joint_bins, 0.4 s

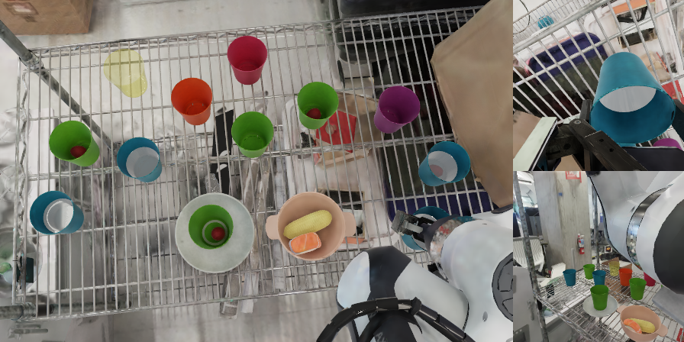R joints -18 38 -7 -114 15 170 -11, 609 -295 100, 27 -13 -95, 43 90 0, 75. Camera 531 -2 855, 25 -2 -97, -8 -100 0

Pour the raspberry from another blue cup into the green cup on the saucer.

127 133 130 130 129 131 128 99
